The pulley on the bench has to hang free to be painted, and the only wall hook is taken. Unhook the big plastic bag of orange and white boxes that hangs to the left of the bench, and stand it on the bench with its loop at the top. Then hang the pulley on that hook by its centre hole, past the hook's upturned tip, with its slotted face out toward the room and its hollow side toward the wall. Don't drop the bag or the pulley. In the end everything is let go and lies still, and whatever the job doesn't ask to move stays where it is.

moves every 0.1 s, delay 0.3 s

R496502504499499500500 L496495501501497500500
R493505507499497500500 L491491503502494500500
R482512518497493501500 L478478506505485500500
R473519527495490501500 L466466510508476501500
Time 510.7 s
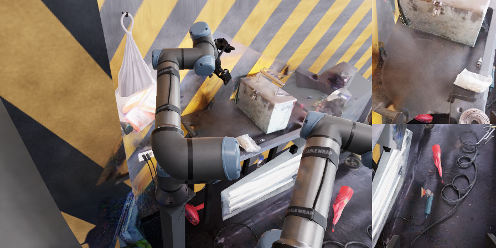C541 R652662406534587535571501430087 L539663517533588535572501430087

R458529541492485502493 L452451514511466501500
R446536553490480502493 L441440516513459501500
R436543563488477503489 L434432518515454501500
R429548569487474503489 L429427518516450501500
R425550573486473503491 L427425519516449500500
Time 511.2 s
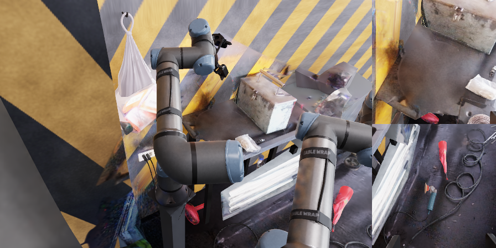C541 R646666412530589534577499436087 L532656519525586545583505445087

R423552574486472503492 L426423519517448500500
R423553575486472503492 L425423519517448500500
R422553575487472503493 L425423518517448501500
R423554574487472503492 L425423518517448501500
R423554574487473503493 L425423518517448501500
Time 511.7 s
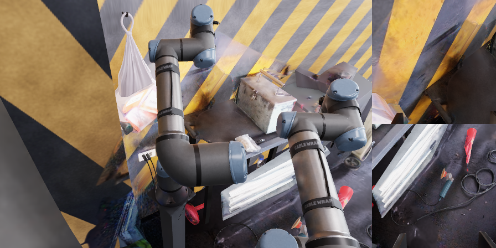C541 R625679433519594528591494459074 L511635524496577563599511494087

R425555573487473503492 L427425517517449501500
R425555573487474503493 L429427516517450501500
R427557572488475503493 L438435514515456501500
R428558571488476503493 L446443512513461501500
R430560569489477503493 L459456509510470501500
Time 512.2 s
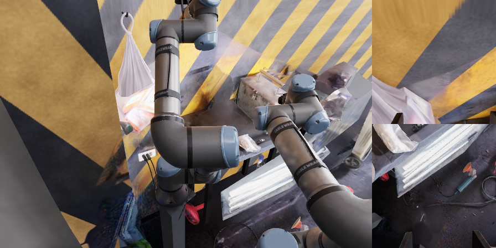C541 R602696455509598519599493487065 L488612530459566563587509548087

R432563567490479503493 L469467507507478501500
R437561562491481503494 L480479505505486501500
R441559558492483502494 L488487503503492500500
R450552549493485502495 L494493502502496500500
R457545542494487501500 L497496501
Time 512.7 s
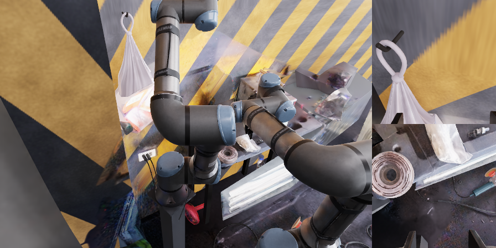C541 R581713476503600508599496513057 L473597533437559551563502577087

R467534532496490501500 L498498500
R476526524497493501500
R484516516498496501500
R491510509
R495505505
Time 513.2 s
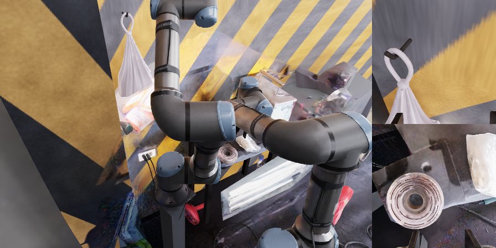C541 R566728490501600501596499528051 L471594534434557549560500580087

R497502503
R498501502
R499500502
hold
hold
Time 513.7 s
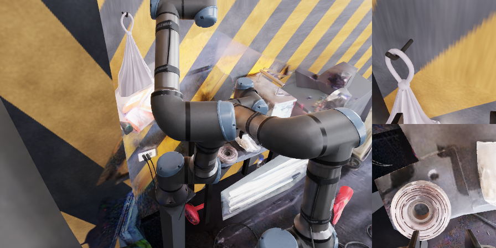C541 R563731492500600500595500530051 L470594534434557549559500581087

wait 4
R500506499
R500512499
R501528498
R502543496
R502551496
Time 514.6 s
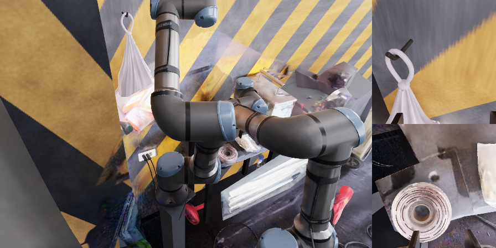C541 R563732493500600500595500530051 L470594534434557549559500580087

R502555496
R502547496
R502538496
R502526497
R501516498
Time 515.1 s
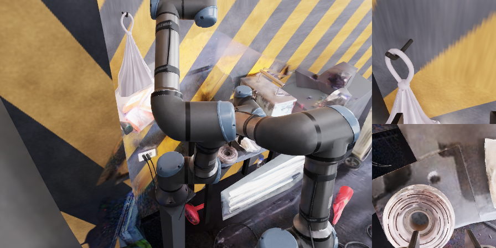C541 R563744493500600500595500530051 L470594534434557549559500580087

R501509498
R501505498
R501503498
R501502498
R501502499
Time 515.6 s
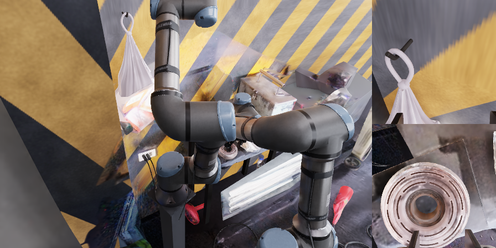C541 R563750492500600500595500530051 L470594534434557549559500580087

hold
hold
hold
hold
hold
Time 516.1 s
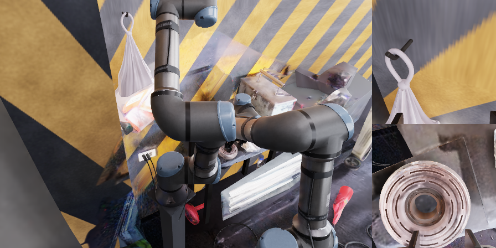C541 R563751492500600500595500530051 L470594534434557549559500580087

R500499504
R501499508
R502499516
R503499524
R503499524
R502499522
R501502516
R501505510
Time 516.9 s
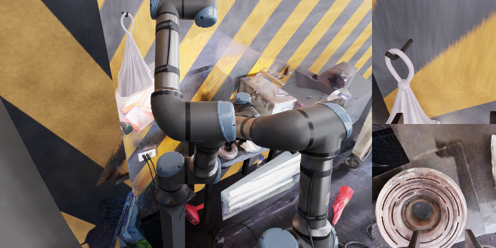C541 R564751495500600500595500530051 L470594534434557549559500580087

R500509506
R500512503
R500513502
R500515501
R500516500
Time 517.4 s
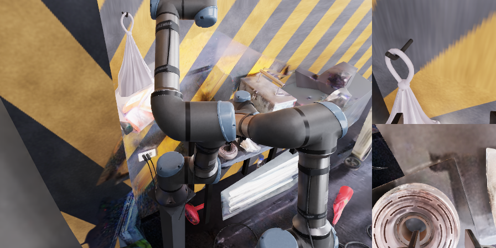C541 R564752499500600499595500530051 L470594534434557549559500580087

R500516500
R500515500
R500514500
R500511500
R500507500
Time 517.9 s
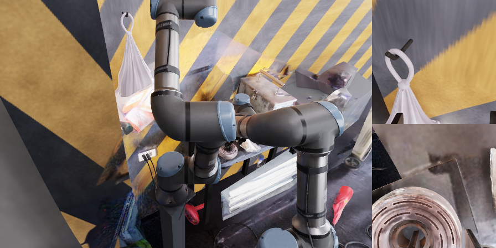C541 R564757499500600500595500530051 L470594534434557549559500580087

R500504500500500500460
R500502500500500500460
R500501500500500500460
hold
R500500500500500500460
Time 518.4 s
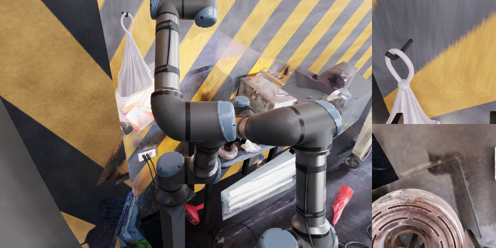C541 R564760499500600500595500530051 L470594534434557549559500580087

R500500500500500500460
R500494500500500500460
R500489500
R501474500
R501459501502500500490
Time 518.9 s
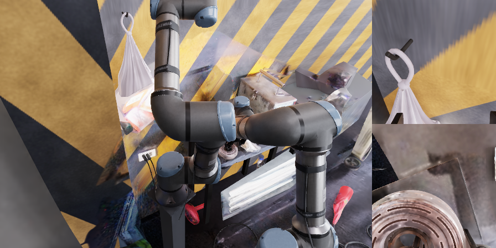C541 R564760500500600500595500530044 L470594534434557549559500580087

R510444511510499504490
R519435518518498507490
R530431526527497511490
R539430532534496515490
R544430536540495517490
R547430538543495518490
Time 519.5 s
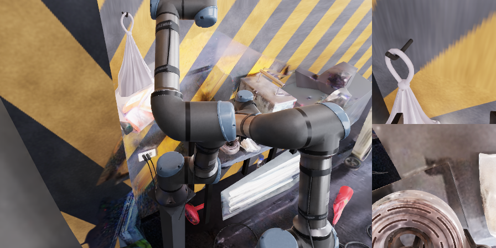C541 R567749501498600505595501531044 L470594534434557549559500580087

R545433536545495519490
R543436533547495519490
R538443529547495519490 L495503499
R533449525547495519490 L490506498
R529456521547495518490 L476514495500500500493
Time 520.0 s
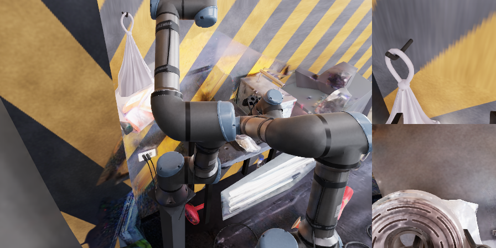C541 R579730512479588542593505536044 L470594534434557549559500580087

R526458518546494518490 L465521493500500500493
R525460516546494518490 L455527491500500500488
R524462514546494518490 L449530489500500500488
R522465512542495517490 L448531489500500500490
R519469510538495515490 L448531489500500500491
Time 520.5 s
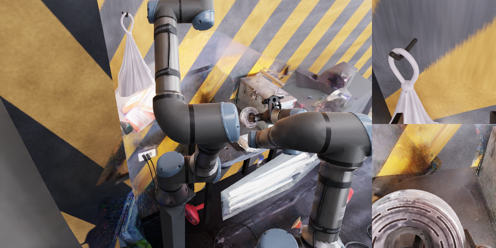C541 R590715521460548578590505544044 L464598533434557549559500581081

R515477506529496512490 L457525491500500501494
R511482504522497509490 L466520492500500501494
R507488502515498506490 L478513495
R504492502509499503490 L487508497
R502494501505499502490 L493505498
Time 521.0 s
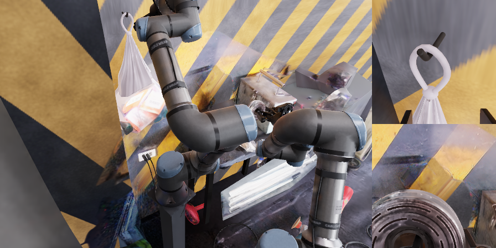C541 R595706525452511587587502548044 L451606530434557549559500581071

R501496501 L497503499
R500496501 L498502499
R500497500
R500497500
R500498500
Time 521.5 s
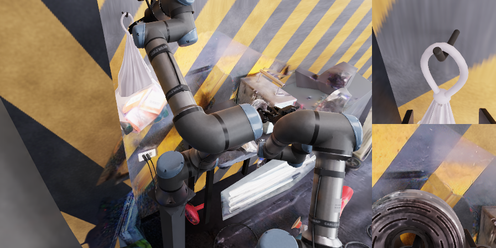C541 R597704525450501587587501550044 L446608529434557549559500581070

hold
hold
hold
hold
L498502502500500500495
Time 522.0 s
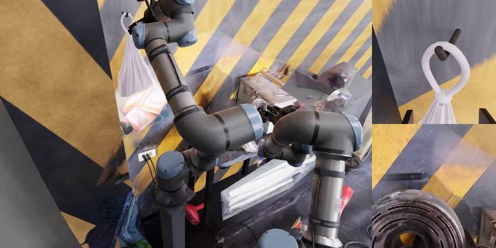C541 R597704525450500587587501550044 L446608529434557549559500581070

L495504505500500500495
L487511511500500500486
L479517516499500500486
L475521519499500500489
L473523520499500500489
L477520517
L481517514
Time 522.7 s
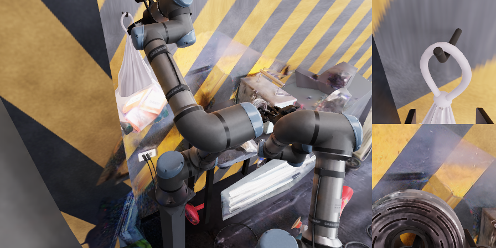C541 R597704526450500587587501550044 L443611531434557549559500581057

L487512510500500500460
L492507506500500500460
L495504504500500499460
L497503502
L498502501500500500462
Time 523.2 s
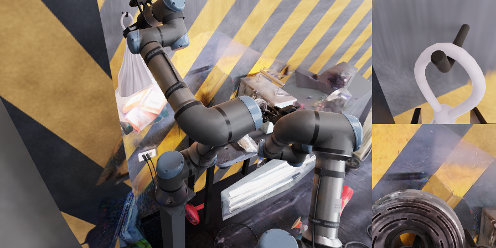C541 R597704525450500587587501550044 L437616535434557548559500581054

L499501501500500500475
L499501500500500500475
L499501500500500500475
hold
hold
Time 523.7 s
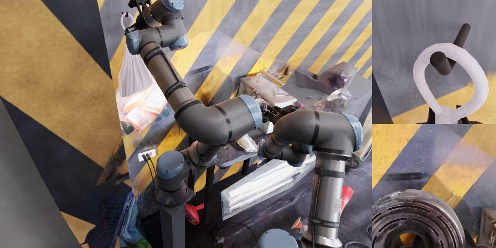C541 R597704525450500587587501550044 L437616536434557549559500580025

hold
L499498499
L500494498
L501485496
L502476495
L505469489
L509465483
L517472473
L525478465
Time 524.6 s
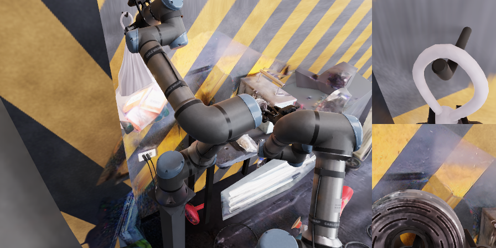C541 R597704525450500587587501550044 L437614535434558548559500580025

L540488465
L553496468
L565503476
L572510484
L577514495
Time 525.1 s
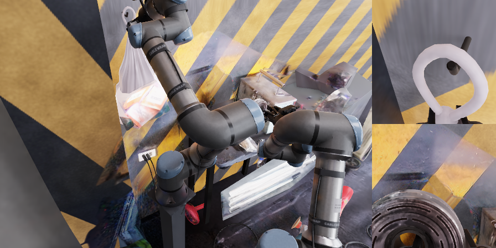C541 R597704525450500587587501550044 L443608528434558548559500580025

L580518505
L580522517
L581525526
L581527533
L581528538
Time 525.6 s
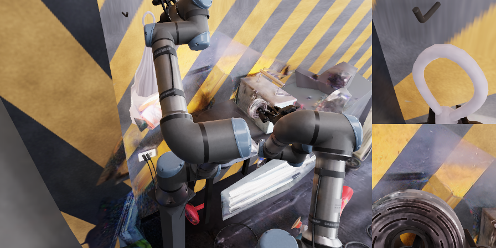C541 R597704525450500587587501550044 L464612525435558548559500581025

L581529540
L581529542
L581530542
L581530543
L579529543
